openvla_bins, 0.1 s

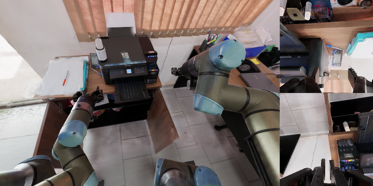R 200 -100 595, -8 -2 100, -100 -2 -8, 10. L -259 -21 622, -15 -52 84, -99 8 -13, 59. Camera 988, 7 -56 -83

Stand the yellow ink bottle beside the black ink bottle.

128 128 128 128 128 128 28 126 140 146 128 128 128 173
